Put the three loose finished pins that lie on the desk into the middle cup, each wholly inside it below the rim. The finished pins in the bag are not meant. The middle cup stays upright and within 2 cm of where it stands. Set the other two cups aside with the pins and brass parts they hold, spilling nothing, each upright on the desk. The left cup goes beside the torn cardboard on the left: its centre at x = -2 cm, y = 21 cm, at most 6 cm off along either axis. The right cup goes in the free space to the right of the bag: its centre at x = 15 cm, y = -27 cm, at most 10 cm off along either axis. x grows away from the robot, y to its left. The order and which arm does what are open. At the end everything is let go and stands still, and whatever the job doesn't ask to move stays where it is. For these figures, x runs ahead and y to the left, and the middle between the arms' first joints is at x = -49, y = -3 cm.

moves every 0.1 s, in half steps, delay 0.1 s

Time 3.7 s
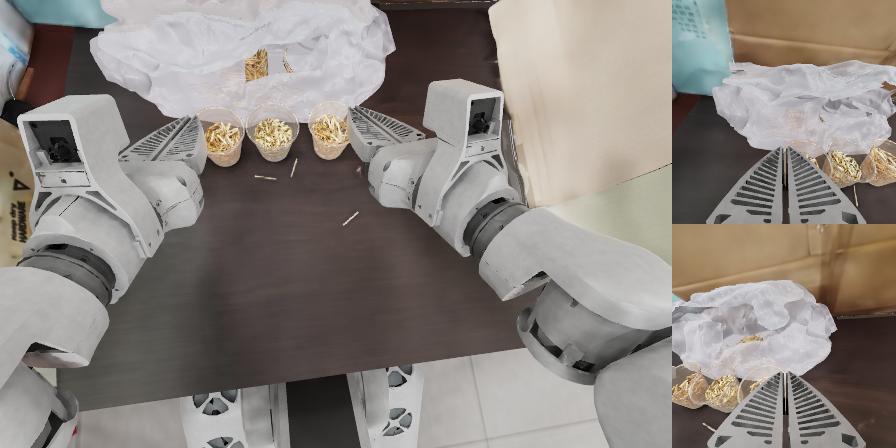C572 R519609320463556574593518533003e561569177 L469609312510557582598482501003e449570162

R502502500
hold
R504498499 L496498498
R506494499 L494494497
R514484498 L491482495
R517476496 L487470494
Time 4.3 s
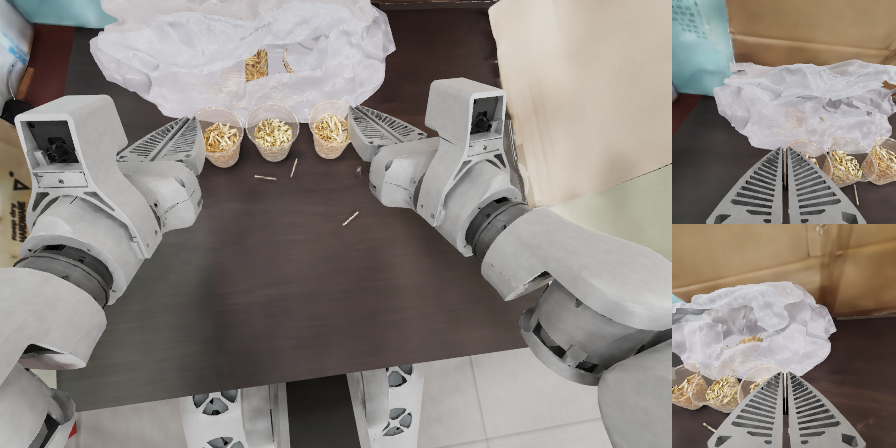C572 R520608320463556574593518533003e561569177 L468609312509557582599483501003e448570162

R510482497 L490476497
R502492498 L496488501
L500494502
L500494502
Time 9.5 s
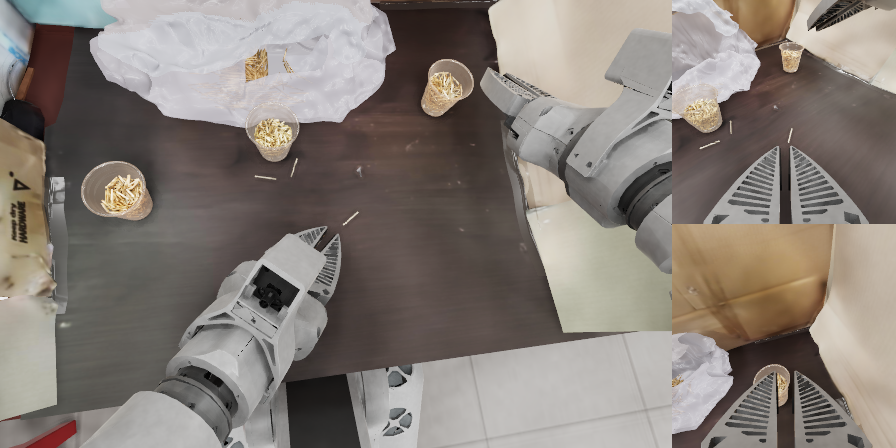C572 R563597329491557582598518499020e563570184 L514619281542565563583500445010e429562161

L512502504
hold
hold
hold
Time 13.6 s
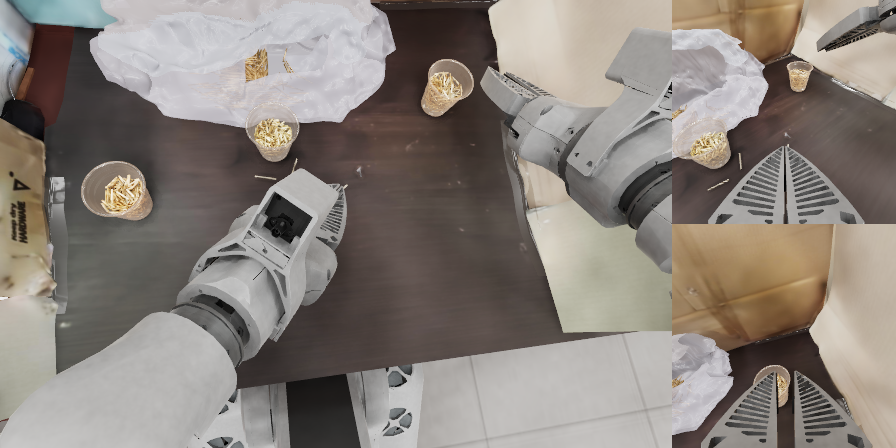C572 R563596329491556582598518499020e563570184 L511609296541561568586501448000e431564172

L436448558509482493500
L431470564506484497500
L426488571504486499500
L446514556500490498500
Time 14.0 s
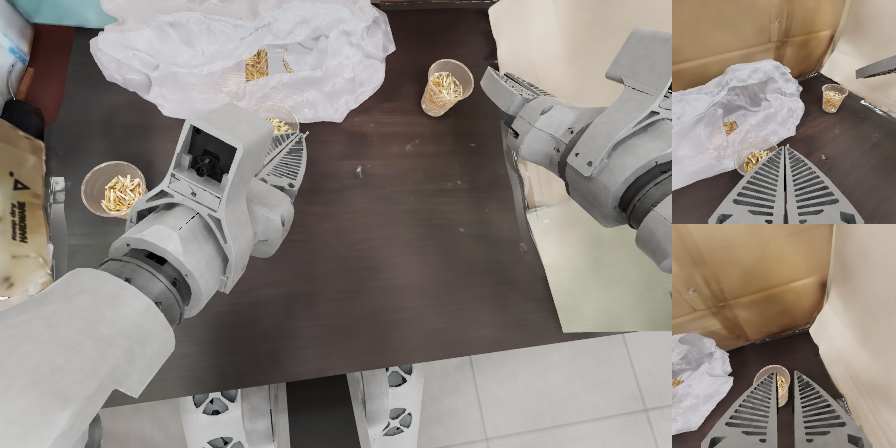C572 R563596329491556582598518499020e563570184 L497602309534556576591501459000e431564172

L467530534500494498500
L484528514
L489522505
L492514499500498502514
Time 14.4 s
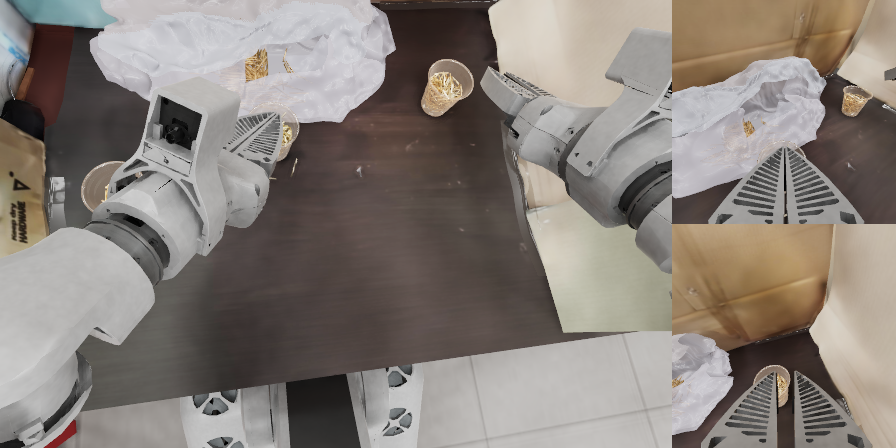C572 R563596329491556582598518499020e563570184 L494606314533555577592499461000e430563174

L494512497500498502509
L496508499500500502507
L496506499
L494506499
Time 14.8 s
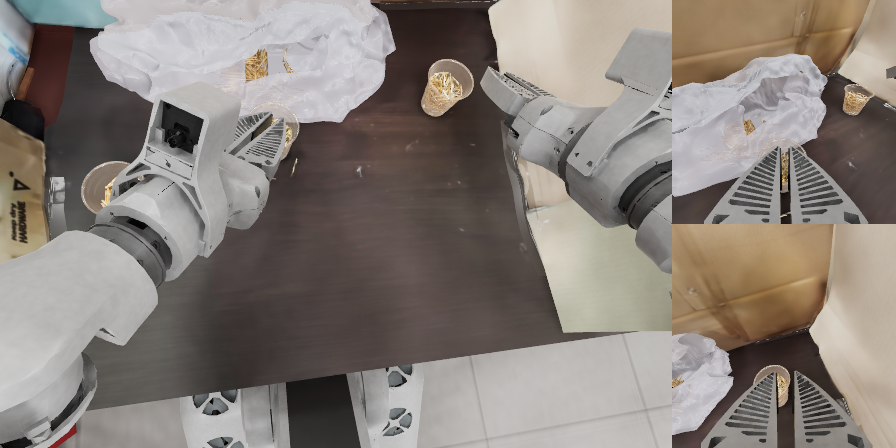C572 R563596329491556582598518499020e563570184 L494607313533555577592500461008e430564174

L494504499
L496504499
L498502500
hold
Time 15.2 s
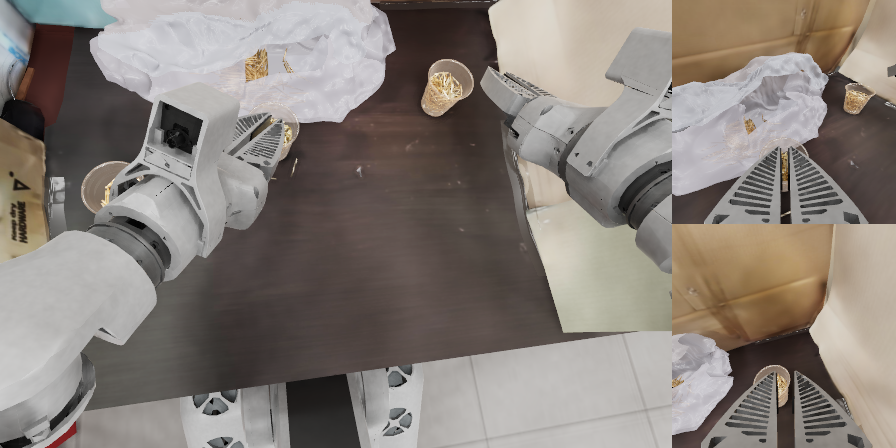C572 R563596329491556582598518499020e563570184 L494607313532555577592500461008e430564173

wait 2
L497488494
L494474487
L505472458498494500505
L521478432496488499505
L529526431490488501500
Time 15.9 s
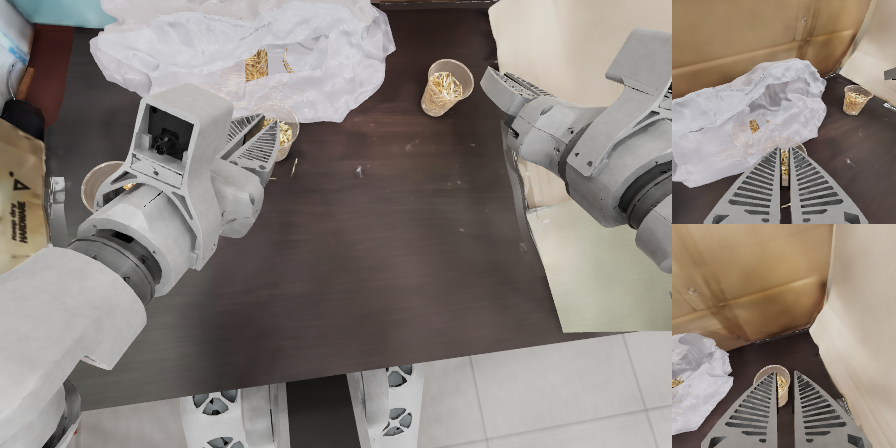C572 R563596329491556582598518499020e563570184 L493602307528556578594501465012e433565170

L527570443486490502500
L519576460486492502500
L512566469488494502500
L506544483492496503500
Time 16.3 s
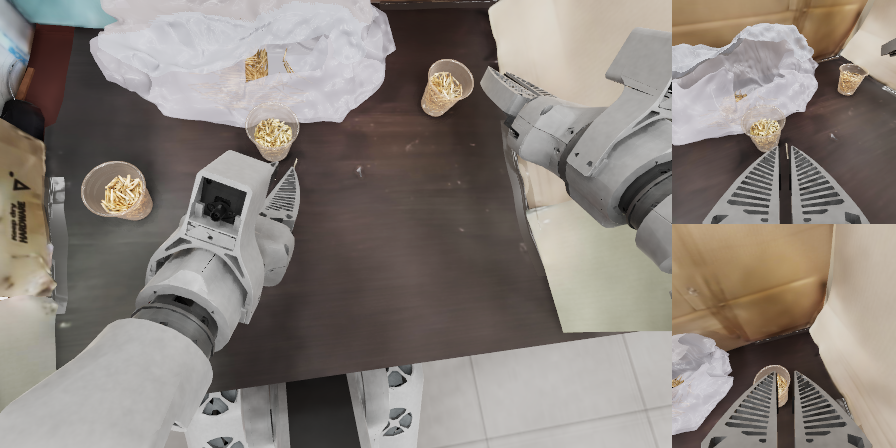C572 R563596329491556582598518499020e563570184 L498615298523563574595500470012e439567165

L505530489494498501500
L503514494
L500506498
hold
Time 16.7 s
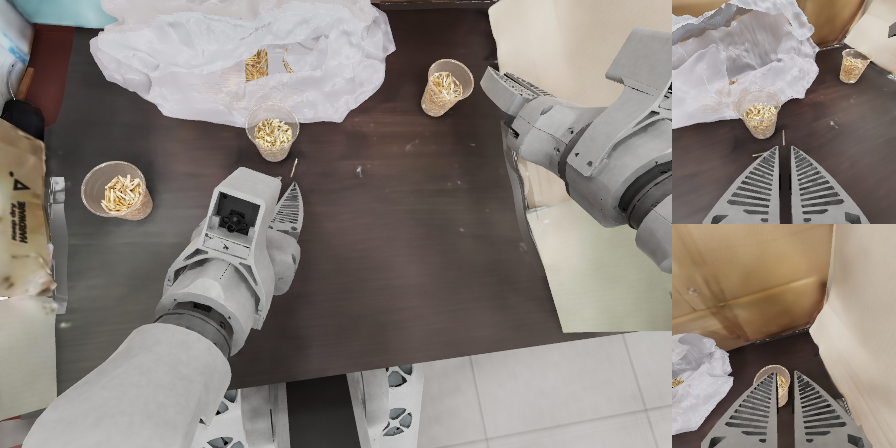C572 R563596329491556582598518499020e563570184 L498619297522565572596500471012e441568165

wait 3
L503502506
L506504515
L508504531500500502500
L508504545498500502500
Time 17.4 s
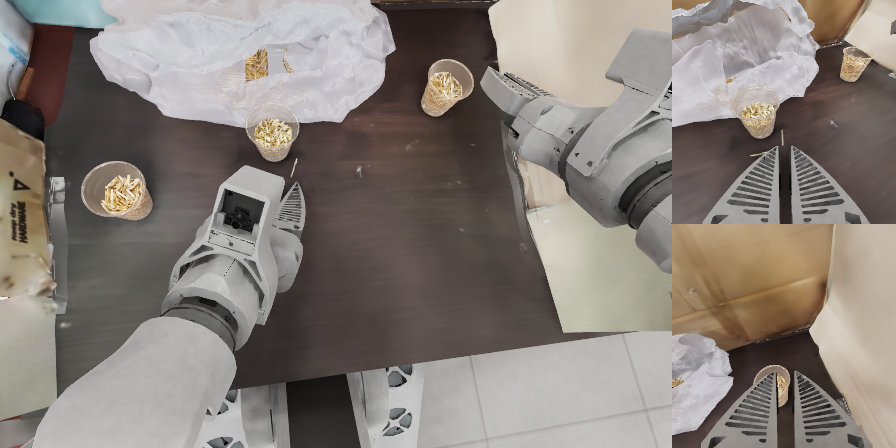C572 R563596329491556582598518499020e563570184 L499621299522566572596500471012e442568167

L507504541
L508504531
L506504517
L503500510
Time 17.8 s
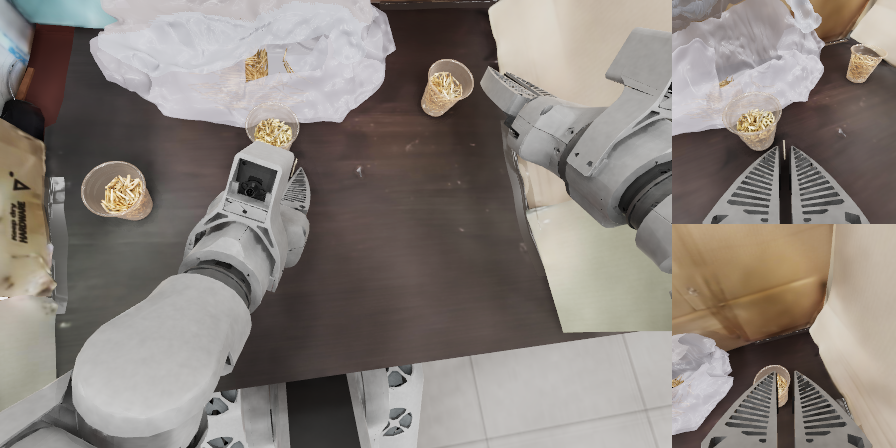C572 R563596329491556582598518499020e563570184 L500622305521567571596500471012e443569173

L501502504
L502504502
L502504500500500500488
L500504500500500500488
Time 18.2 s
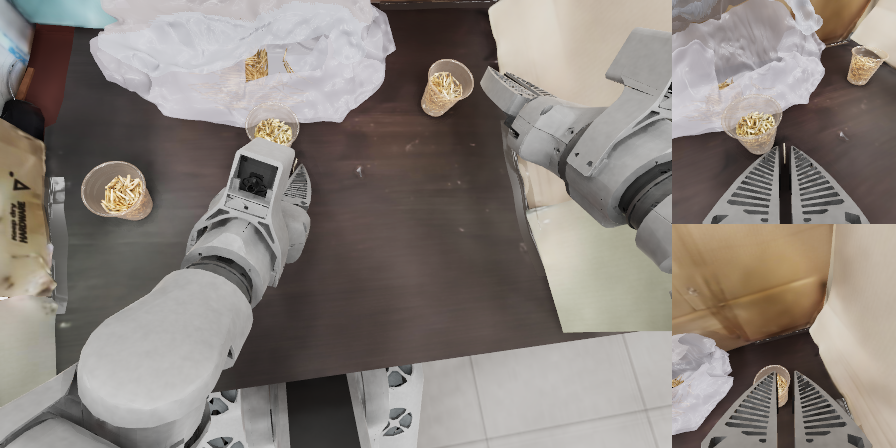C572 R563596329491556582598518499020e563570184 L500622305521567572596500471001e443568174

Le491498505
hold
hold
hold
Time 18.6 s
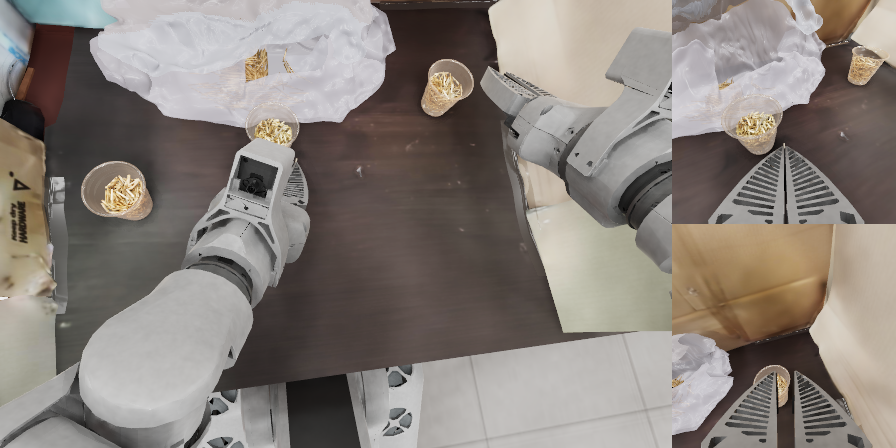C572 R563596329491556582598518499020e563570184 L500623305521566572596500471000e442568174

L502494498
L502486498
L507466493504500499500
L513448492508500497500
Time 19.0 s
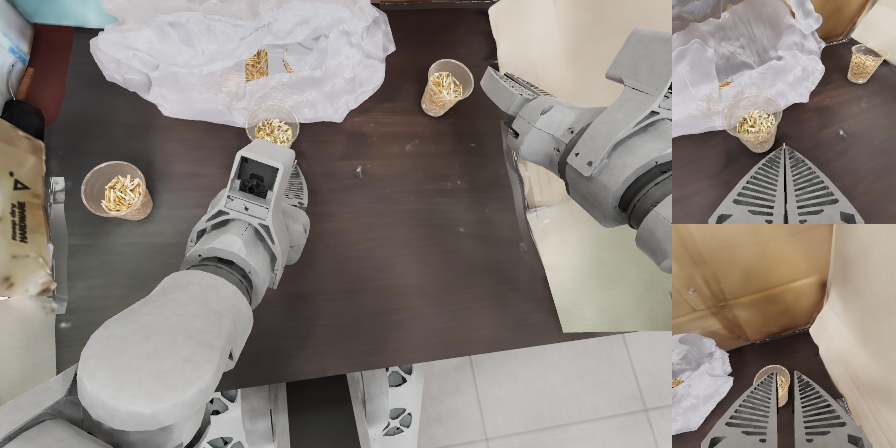C572 R563596329491556582598518499020e563570184 L501620305521566572596501471000e443568173

L509468491
L505490495
hold
L502496498
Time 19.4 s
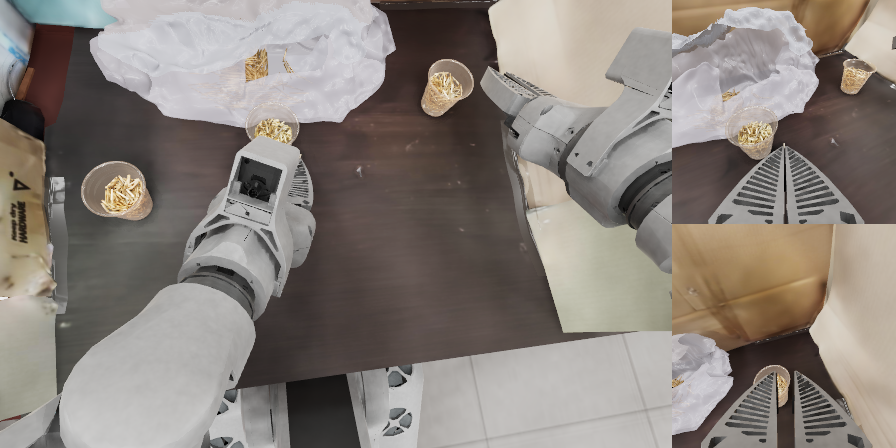C572 R563596329491556582598518499020e563570184 L501616304521564573596501471000e443568172

L502496498
hold
hold
hold
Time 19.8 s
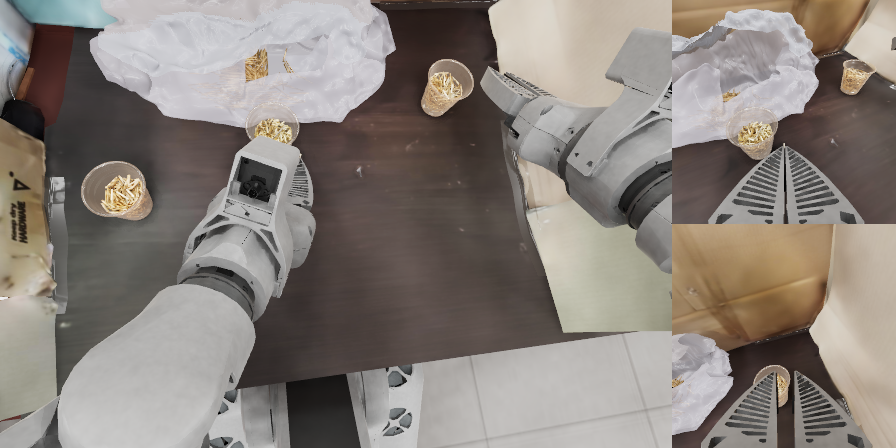C572 R563596329491556582598518499020e563570184 L502616304522564574596501471000e443568172

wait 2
L498486500502500498500
L498474502504500499500
L491444507510500497500
L485420510517500494500
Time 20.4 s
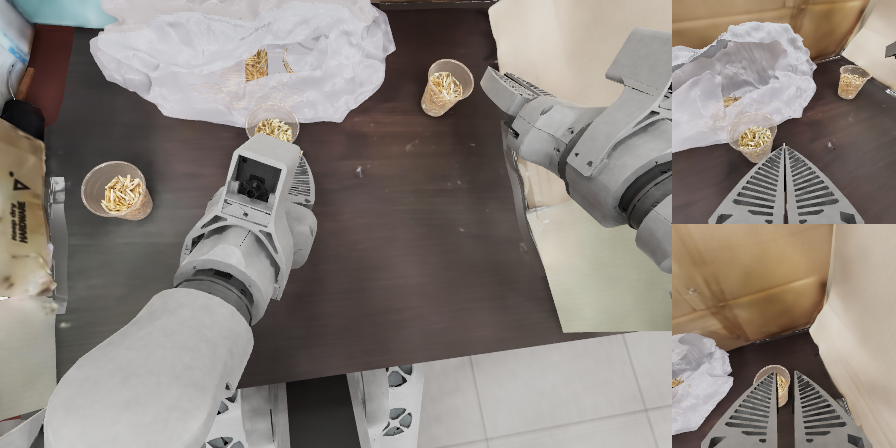C572 R563596329491556582598518499020e563570184 L501610304522561576596500471000e441568171

L465442536513500496500
L450476562506500499500
L459506553
L478520529
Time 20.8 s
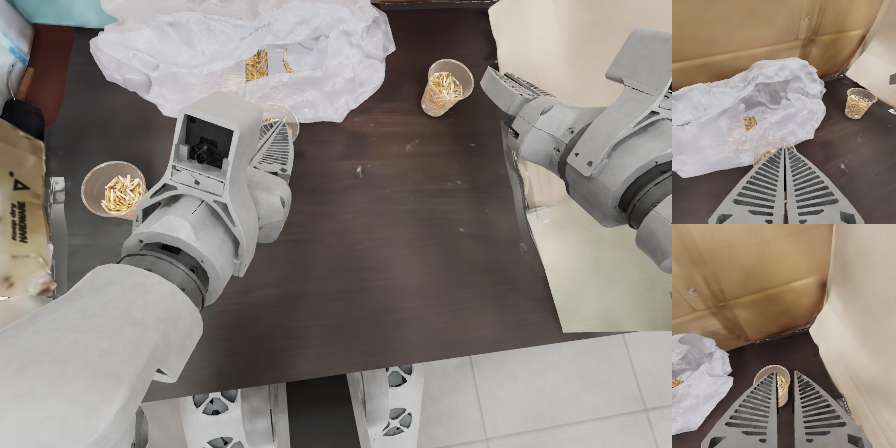C572 R563596329491556582598518499020e563570184 L494604312524556579596500471000e438567172

L491522511
L495516507
L498508504502500500514
L496504503502500500509
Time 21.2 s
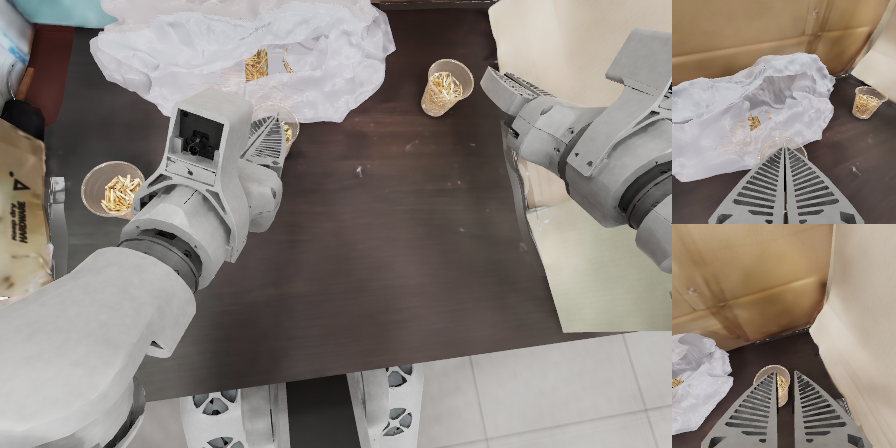C572 R563596329491556582598518499020e563570184 L494607313524556579596500471002e436566173

L496502501500500500507
L494502501
L494502503
L494500503
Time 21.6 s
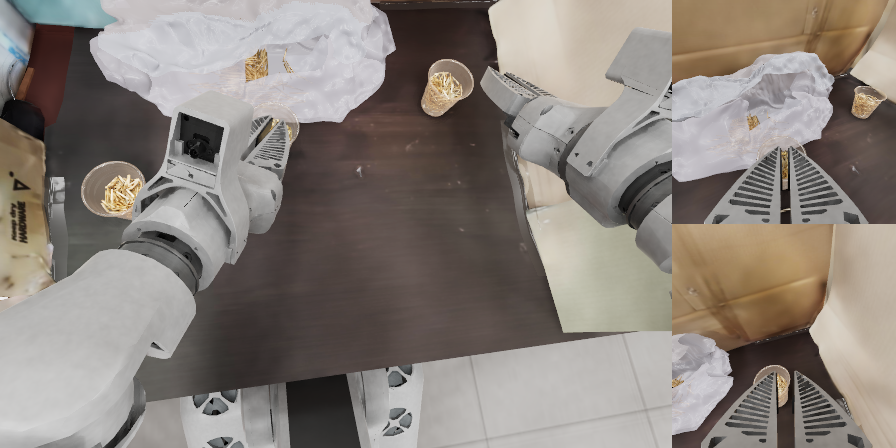C572 R563596329491556582598518499020e563570184 L494607313525556579596500471008e436566172

L496500503
L496498503
L498498502
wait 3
L497486496
L496472487
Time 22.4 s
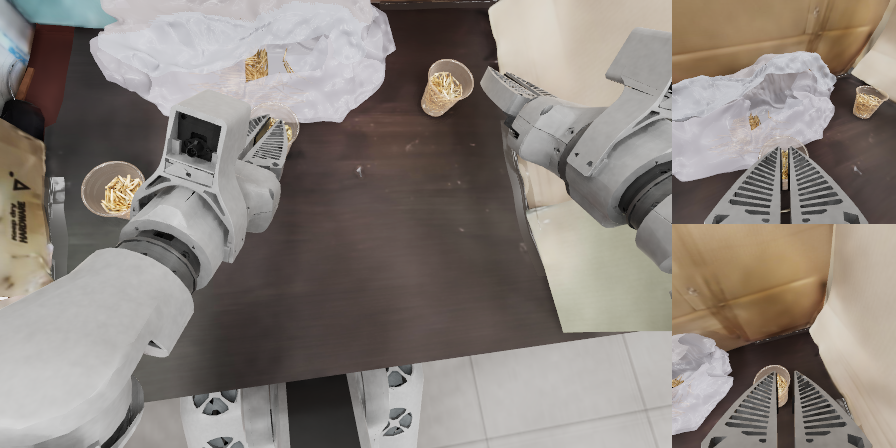C572 R563596329491556582598518499020e563570184 L493607313524556579596500471008e437566171

R487500494500494498492 L474462466502490500500
R474500487500488498492 L454464448502480498500
R441502470501476496500 L436480433500472498500
R419504459499468494500 L424494430502468498500
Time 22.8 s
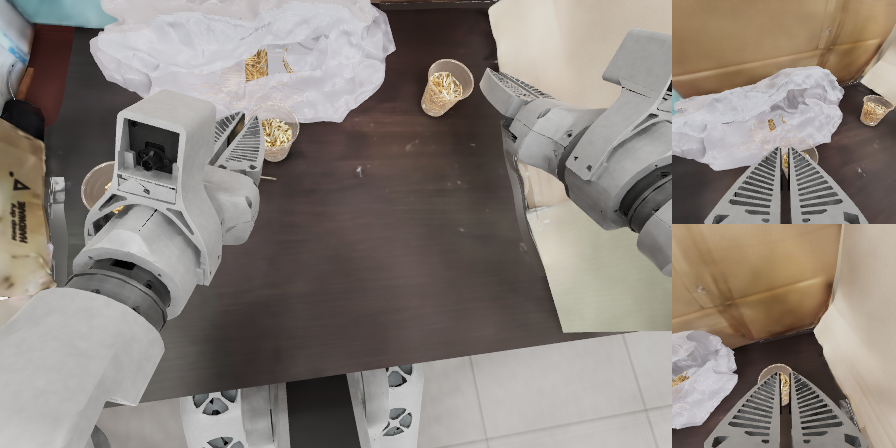C572 R558596327485556582598516507011e567571183 L483598306513554583599501483008e439567161

R411510452499464492500 L418500429502466498500
R411510452499462492500e574502485 L418498429502466498500
R412522450499462492500e580500492 L418496433502466498500
R419530455499462490500 L420496435502466498500
